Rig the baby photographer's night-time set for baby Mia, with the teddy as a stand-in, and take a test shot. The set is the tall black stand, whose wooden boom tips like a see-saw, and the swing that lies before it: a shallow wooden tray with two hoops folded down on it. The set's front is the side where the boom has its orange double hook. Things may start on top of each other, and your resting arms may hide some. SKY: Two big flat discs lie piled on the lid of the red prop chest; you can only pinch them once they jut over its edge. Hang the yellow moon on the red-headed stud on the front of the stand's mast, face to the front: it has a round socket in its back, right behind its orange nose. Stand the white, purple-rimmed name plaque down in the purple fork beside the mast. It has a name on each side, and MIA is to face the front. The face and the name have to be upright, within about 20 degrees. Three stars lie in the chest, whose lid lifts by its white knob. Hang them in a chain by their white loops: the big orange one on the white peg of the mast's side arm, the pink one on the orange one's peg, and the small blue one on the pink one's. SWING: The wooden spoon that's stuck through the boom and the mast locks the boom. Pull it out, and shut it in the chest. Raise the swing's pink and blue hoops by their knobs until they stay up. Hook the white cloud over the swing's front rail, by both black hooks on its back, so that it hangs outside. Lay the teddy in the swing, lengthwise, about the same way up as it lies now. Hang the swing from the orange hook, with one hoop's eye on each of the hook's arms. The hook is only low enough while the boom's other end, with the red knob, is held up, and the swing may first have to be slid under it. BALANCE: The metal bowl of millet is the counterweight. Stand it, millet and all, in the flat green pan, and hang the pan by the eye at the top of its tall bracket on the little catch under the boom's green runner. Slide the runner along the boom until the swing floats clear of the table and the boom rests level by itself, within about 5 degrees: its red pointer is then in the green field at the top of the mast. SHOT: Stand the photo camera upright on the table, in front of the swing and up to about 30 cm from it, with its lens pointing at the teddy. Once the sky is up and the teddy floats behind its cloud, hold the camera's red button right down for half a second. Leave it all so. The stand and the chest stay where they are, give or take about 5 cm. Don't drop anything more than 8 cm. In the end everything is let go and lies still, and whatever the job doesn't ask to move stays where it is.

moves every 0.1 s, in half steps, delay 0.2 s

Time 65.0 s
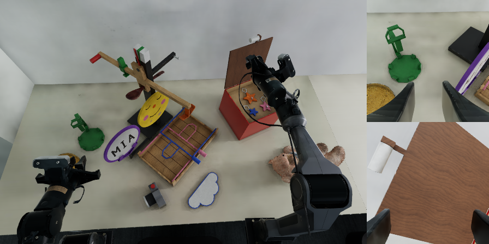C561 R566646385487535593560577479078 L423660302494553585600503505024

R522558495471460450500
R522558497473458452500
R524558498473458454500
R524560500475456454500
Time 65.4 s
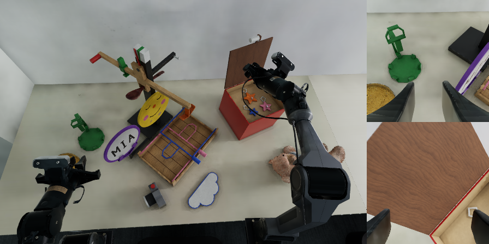C561 R568655384479554582582555485078 L423660302494553585600503505024

R524560500475456456500
R524562500477454456500
R524564500477452458500
R524564502477452458500
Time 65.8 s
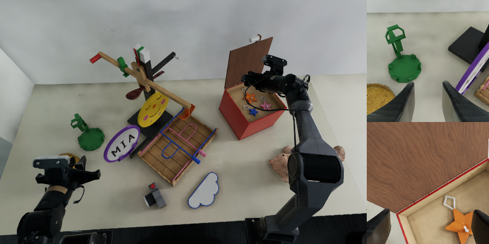C561 R571665385474571566595533502078 L423660302494553585600503505024

R522566503477452460500
R522560503478454462500
R518556503480456467500
R510534501487472479500
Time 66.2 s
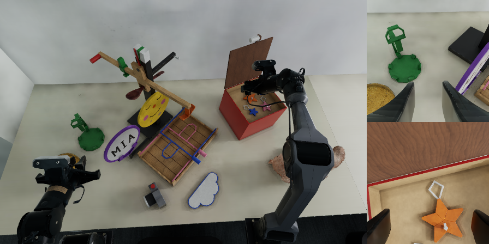C561 R574677386475584548596513526078 L423660302494553585600503505024

R506512500495486490500
R502496500
R502490502
R502490502
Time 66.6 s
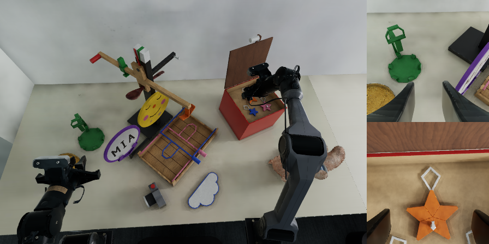C561 R576683386478590537592506540078 L423660302494553585600503505024

R502490502
R500492502
R500494502
R500494500
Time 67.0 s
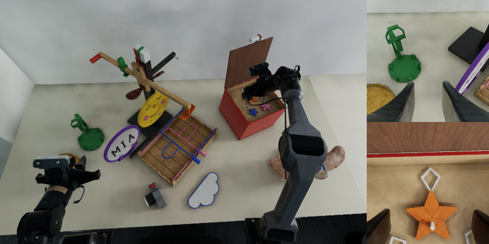C561 R576683386478590537591506540078 L423660302494553585600503505024

R500494500
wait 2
R500512502502496500500
R500524504502492498500
R500530504502490498500
R498526504500492500500
R496528506
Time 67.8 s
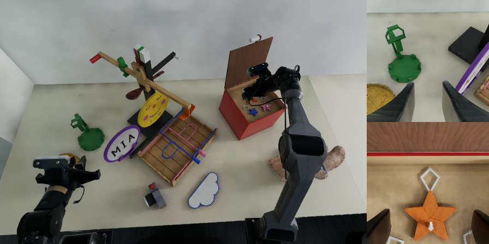C561 R576683386479590537590504543078 L423660302494553585600503505024

R495530508
R495530510
R495530512
R495528512
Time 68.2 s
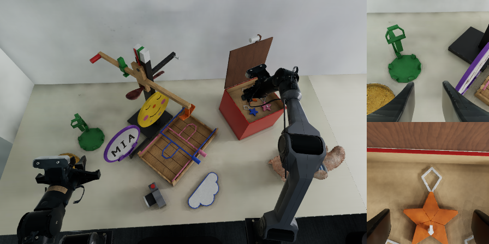C561 R576686386478590537589503546078 L423660302494553585600503505024

R495526512
R495522508
R496516506
R496512506
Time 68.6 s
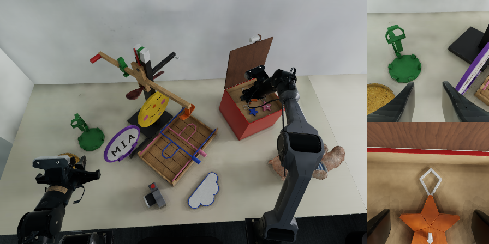C561 R576689387478591536589503545078 L423660302494553585600503505024

R496512504
R496514504
R498510502
R500508500500500502471
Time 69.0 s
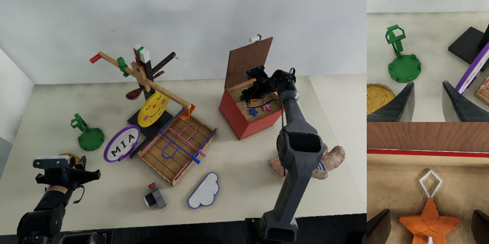C561 R576689388478590537589503545078 L423660302494553585600503505024

R500506500500500502471
R500504500500500500485
R500502498500500500490
R500504498500500500490
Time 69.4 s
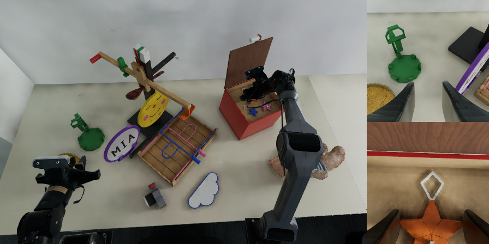C561 R575690388477590537589504546060 L423660302494553585600503505024

R502504498500500500490
hold
hold
hold
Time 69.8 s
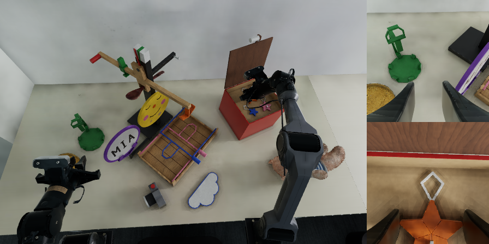C561 R575690388477590538589504546060 L423660302494553585600503505024

hold
R501478492
R503452486
R499432478504504500490
R498412474510508497490
R494404472518514495490
R490410469522516493490
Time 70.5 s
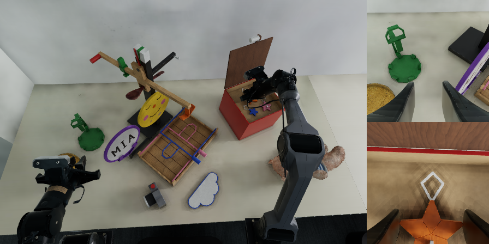C561 R575686386476590537589505546060 L423660302494553585600503505024

R470410464535518492490
R457404459545518493490
R432404463556514498490
R418404468564510502490
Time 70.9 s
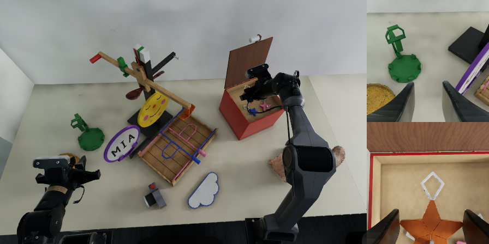C561 R571675379482586549592497538060 L423660302494553585600503505024

R403412484567502511490
R396420495567494514490
R393426511565486520490
R388430523562478526490
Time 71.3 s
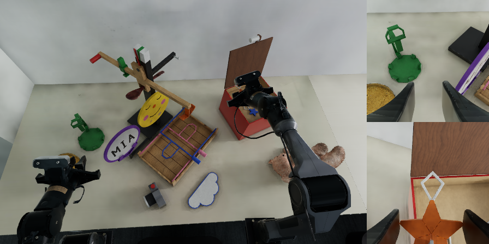C561 R557665372484566573594487532060 L423660302494553585600503505024

R388432533560470530490
R387436539556464534490
R383446538550456537490
R385450534544450537490
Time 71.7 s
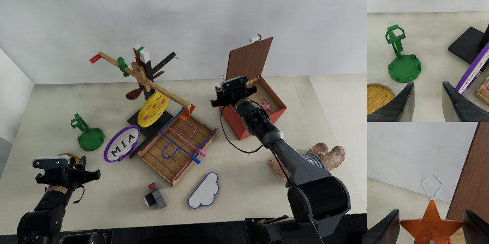C561 R540659375468536588592488538060 L423660302494553585600503505024

R386446526540448537490
R387436518538446537490
R401434507534450532490
R416438500528456528490
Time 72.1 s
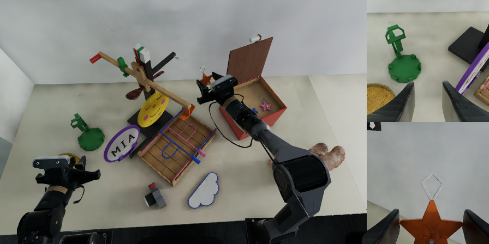C561 R522656382442509581581495559060 L423660302494553585600503505024

R426442495524462524490
R432446493523466522490
R452456493515476515490
R474468494509486509490
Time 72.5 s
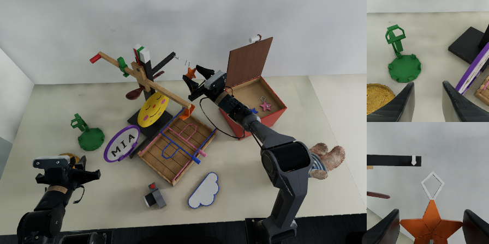C561 R509651384425488565566497575060 L423660302494553585600503505024

R490474497506494504490
R496478498506496502490
R496478500506498502490
R496478500
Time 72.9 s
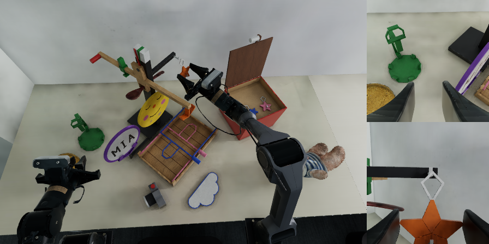C561 R505649383421483559560498580060 L423660302494553585600503505024

R498482500
R498488500
R500494498
hold
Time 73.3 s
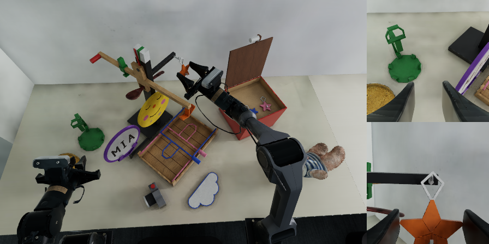C561 R505647383421481558560497580060 L423660302494553585600503505024

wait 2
R496498504
R492496505502502500490
R492496505
R494502506
R499506510
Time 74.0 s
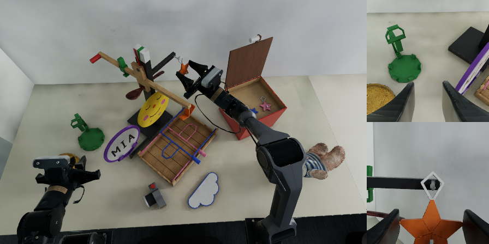C561 R504646383421480557559496580060 L423660302494553585600503505024

R501508510
R501508510
R501508510
R501508510
